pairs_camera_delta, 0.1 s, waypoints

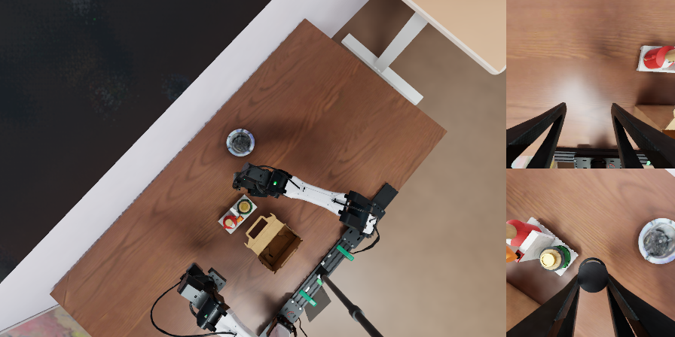R -7 60 1225, -38 10 92, 7 -99 13, 36. L -159 390 1122, -18 -3 98, 67 -73 10, 60. Camera 1345, -1 -13 -99

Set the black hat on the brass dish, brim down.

R: position x=-7 y=+17 z=-26 rotation rx=+0.2 ry=-3.9 rz=-10.5 grip=-11 | L: position x=+0 y=+0 z=+0 rotation rx=+0.0 ry=+0.0 rz=+0.0 grip=-1
